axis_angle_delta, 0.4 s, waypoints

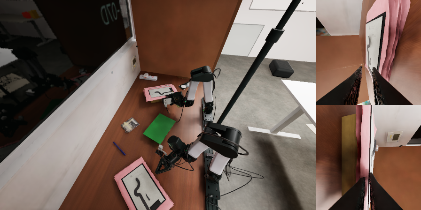R 357 -324 84, 73 -63 -27, 15 -23 96, 7. L 301 294 82, 63 71 -31, -20 -24 -95, 20. Camera 257 492 835, 15 -67 -73, -98 -21 0

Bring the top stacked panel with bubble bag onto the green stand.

right position: 0.5 -0.2 5.2; rotation: 0.42 -0.68 0.60 2.2; gripper: 0.0
left position: 0.0 0.0 0.0; rotation: -0.83 0.13 -0.53 0.1; gripper: 2.1
